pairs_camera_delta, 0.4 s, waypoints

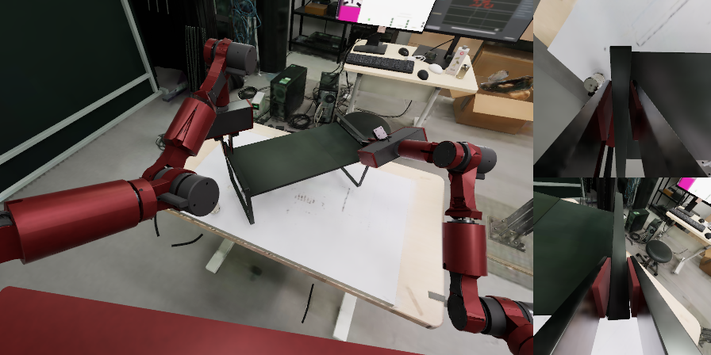R 323 -109 803, -18 -22 96, 89 -45 7, 15. L -120 -85 780, -1 67 74, 92 -28 27, 15. Base. Head 8 48. Camera 737, 0 -67 -74

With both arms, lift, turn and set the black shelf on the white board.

R: position x=+0 y=+5 z=-5 rotation rx=+0.0 ry=+0.8 rz=+0.8 grip=-15 | L: position x=+0 y=-2 z=+1 rotation rx=+0.2 ry=+0.9 rz=+0.7 grip=-15 | base forward=+0 left=+0 turn_left=+0.0
